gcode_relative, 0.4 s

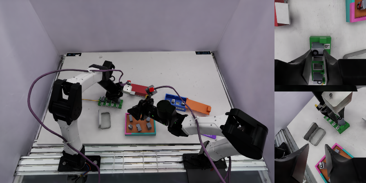R 218 41 162, 57 81 -16, 66 -56 -50, 36. L 341 130 60, -9 -50 -86, -99 17 1, 26. Camera -172 7 881, 56 1 -83, -2 -100 -2

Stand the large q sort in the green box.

T1 G91 G1 X0.0 Y0.0 Z0.0 A0.0 B0.0 C0.0 S36.0
T2 G91 G1 X-1.4 Y2.8 Z-6.8 A0.0 B0.0 C0.0 S0.0
